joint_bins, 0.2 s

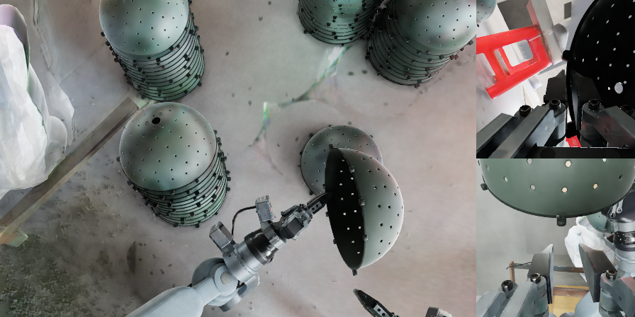R joints -132 36 40 107 96 -22 -65, 187 -196 408, 54 84 8, 9 4 -100, 25. L joints 74 -79 11 -79 -78 -13 44, 369 -128 330, 70 -65 31, -42 -1 91, 5. Camera 145 10 1332, 25 5 -97, 19 -98 0

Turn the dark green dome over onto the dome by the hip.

128 126 127 128 129 131 128 61 126 130 132 128 125 126 127 0
